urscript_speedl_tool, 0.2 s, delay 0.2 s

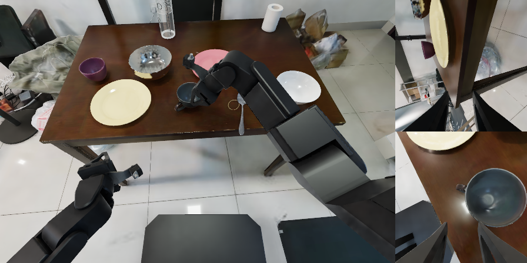R -5 440 377, -52 84 13, 42 12 90, 40. L -271 490 187, -26 46 85, 14 89 -44, 31. Base. Camera 548, 0 87 50, 100 0 0

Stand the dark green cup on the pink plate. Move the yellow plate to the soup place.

speedl(in_tool([0.000, 0.000, 0.000, 0.00, 0.00, 0.00]), a=5) # right
rq_move(154) # right
speedl(in_tool([0.000, 0.000, 0.000, 0.00, 0.00, 0.00]), a=5) # left
rq_move(174) # left
set_base([0.049, -0.007, -0.01])
